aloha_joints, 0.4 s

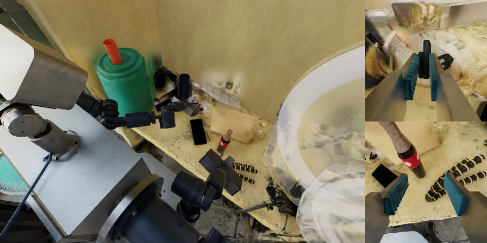R joints 93 -117 45 135 -46 -105 -159, 346 -285 752, 72 4 -69, -13 -97 -20, 46. L joints -118 -115 -59 47 -137 45 -52, 616 56 606, 78 -6 -63, -9 -100 -1, 12. Camera 38 -279 1427, 43 33 -84, 60 -80 0
[-2.062, -2.006, -1.035, 0.821, -2.393, 0.781, -0.907, 0.13, 1.619, -2.044, 0.792, 2.350, -0.798, -1.839, -2.768, 0.51]

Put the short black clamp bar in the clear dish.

[-2.079, -2.005, -1.043, 0.784, -2.385, 0.754, -0.928, 0.08, 1.619, -2.044, 0.792, 2.350, -0.798, -1.839, -2.768, 0.49]
